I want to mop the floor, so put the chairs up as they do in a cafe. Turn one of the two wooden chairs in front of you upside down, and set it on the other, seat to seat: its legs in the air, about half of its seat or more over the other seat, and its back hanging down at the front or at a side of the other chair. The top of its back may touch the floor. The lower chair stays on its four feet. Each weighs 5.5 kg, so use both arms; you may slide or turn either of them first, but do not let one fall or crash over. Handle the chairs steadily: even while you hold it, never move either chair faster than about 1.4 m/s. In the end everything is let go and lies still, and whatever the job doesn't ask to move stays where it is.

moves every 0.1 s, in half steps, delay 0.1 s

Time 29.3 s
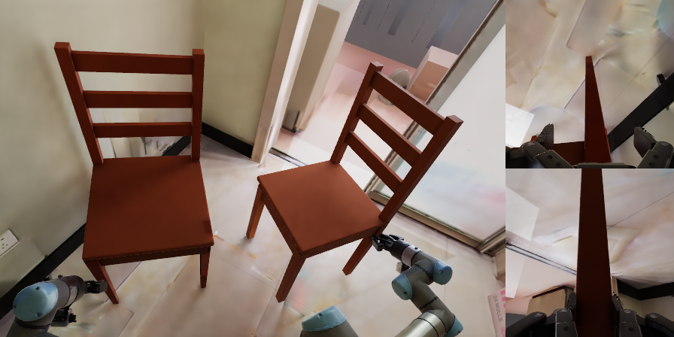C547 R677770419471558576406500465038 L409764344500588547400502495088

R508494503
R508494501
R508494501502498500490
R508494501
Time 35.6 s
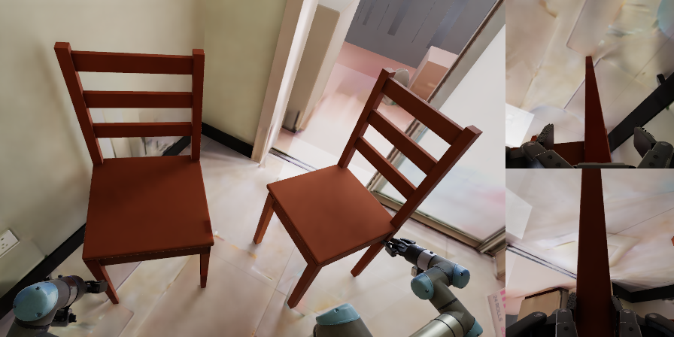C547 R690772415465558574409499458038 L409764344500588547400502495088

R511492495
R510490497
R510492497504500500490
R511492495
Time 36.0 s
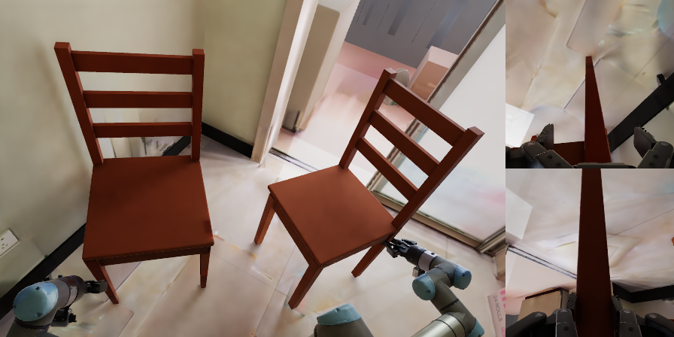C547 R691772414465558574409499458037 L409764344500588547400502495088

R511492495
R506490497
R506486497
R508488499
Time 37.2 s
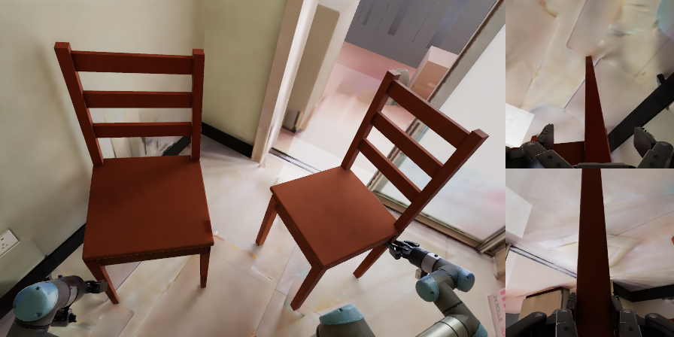C547 R693773413465557574410499457037 L409764344500588547400502495088

R506492497
R506490499
R506490499
R506490499
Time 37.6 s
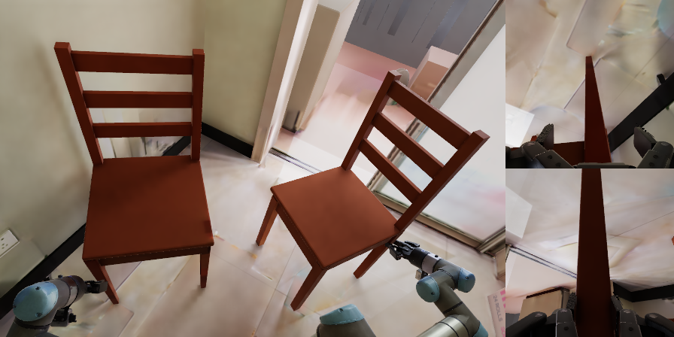C547 R694773413465557574409499457037 L409764344500588547400502495088

R504492498
R504490500
R502490500
R502490500
R502490500
R502490500
R502490500
R502492500
R502492500
R502492500
R500492500
R500492500
R500492500
R500490500
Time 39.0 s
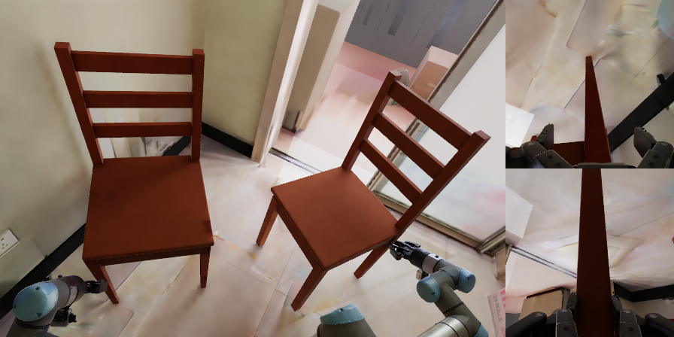C547 R694773413465557574409499458037 L409764344500588547400502495088

R500490500
R500490500
R502490500
R504490498
R504490498
R506492497
R508490497502498498490
R511490495
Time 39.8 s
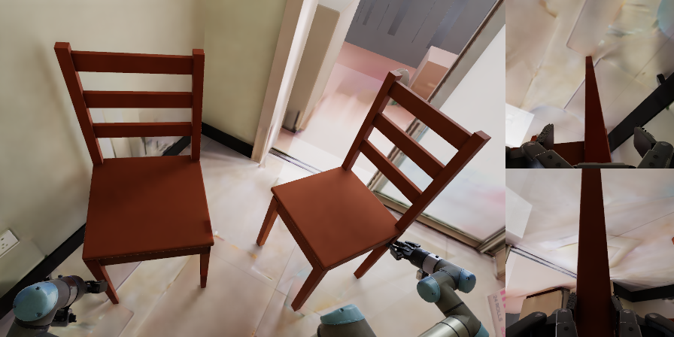C547 R695773412464557574410499457037 L409764344500588547400502495088

R511490495
R511492495
R511490495
R511490495
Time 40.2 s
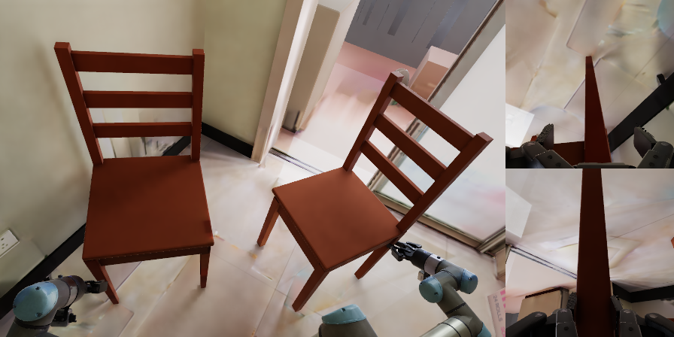C547 R696773412464557574410499456037 L409764344500588547400502495088

R509490495
R508490497
R510490497502498498490
R510490497
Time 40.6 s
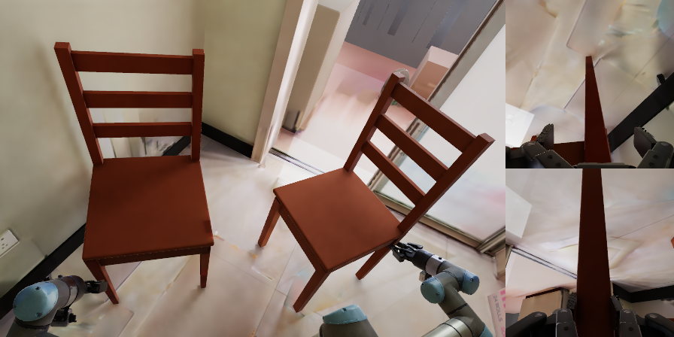C547 R697773411464557574410499456037 L409764344500588547400502495088

R511492495
R509492495
R509492495
R511490495
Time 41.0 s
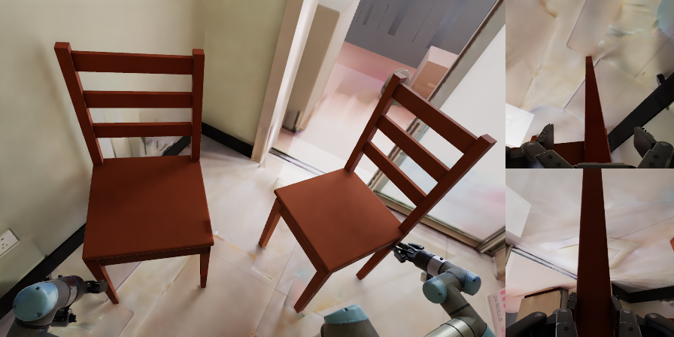C547 R698773410463557573411500455037 L409764344500588547400502495088

R511490495
R511490495
R510490497
R510490497
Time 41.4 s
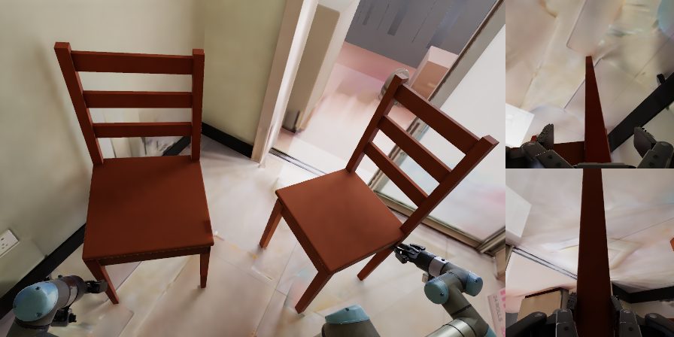C547 R699773410463557573411500455037 L409764344500588547400502495088

R511490495
R509492495
R509490495
R510490497
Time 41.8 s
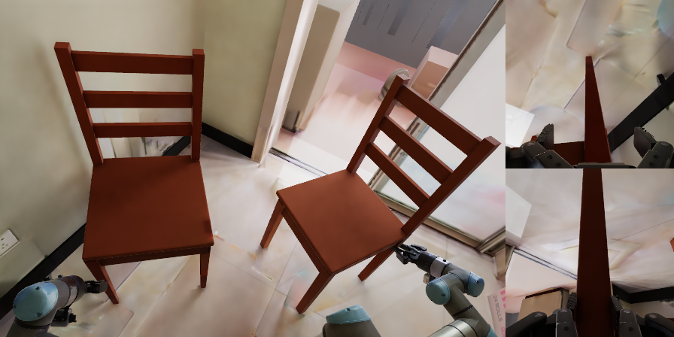C547 R701773409463557573411500455037 L409764344500588547400502495088

R511490495
R511492495
R509492495
R510490497
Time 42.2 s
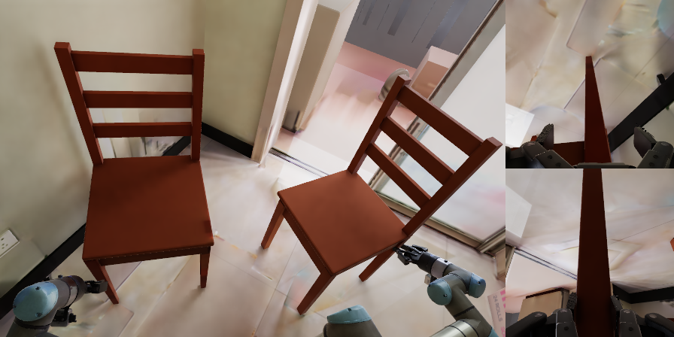C547 R702774408463557573411500455037 L409764344500588547400502495088

R510490497
R511490495
R509492495
R509490495
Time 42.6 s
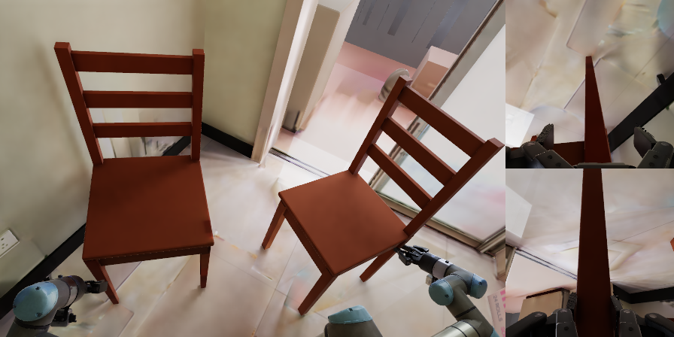C547 R703774408463557573411500455037 L409764344500588547400502495088

R508490497
R508490497
R508492497
R506490497
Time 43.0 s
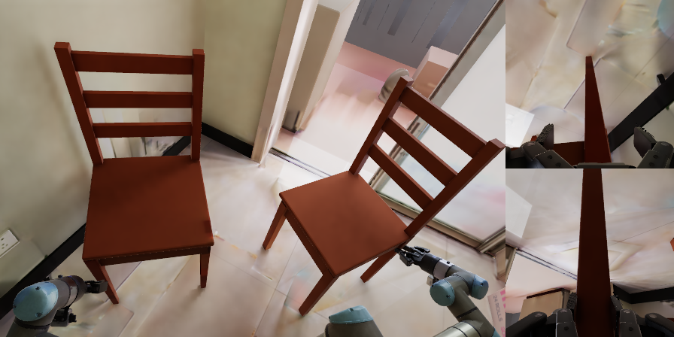C547 R704774407463557573411500455037 L409764344500588547400502495088

R506490497
R506490497
R508490497
R508492497
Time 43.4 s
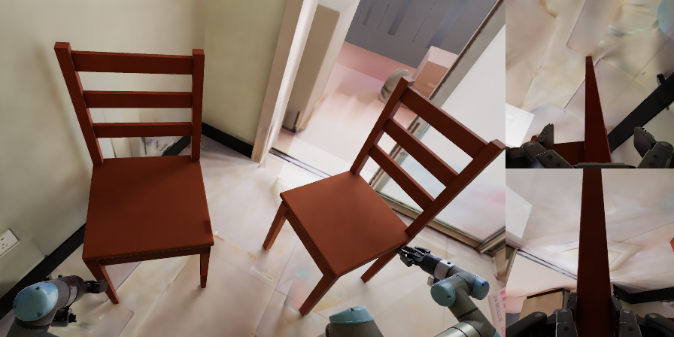C547 R704774407463557573411500455037 L409764344500588547400502495088

R508490497
R506490497
R508490497
R506492499
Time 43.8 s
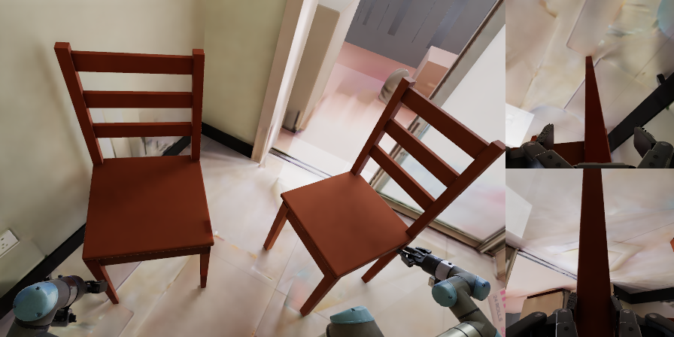C547 R705774407463557573411500455037 L409764344500588547400502495088

R506492499
R504492498
R504492498
R504492498
R504492498
R502492498
R502492500
R502492500
R502490500
R500490500
R500490500
R500490502
R500490502
R500490502
R500492502
R500492502
R500494500
R500496496
R503500494
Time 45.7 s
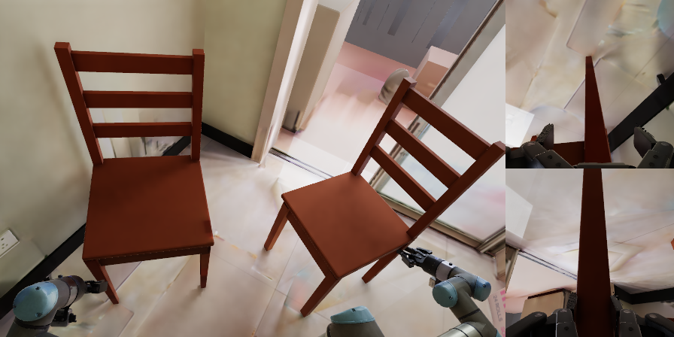C547 R706774406464557573410500456037 L409764344500588547400502495088

R503500492504500500490
R503500492
R503500492506500501490
R501498494
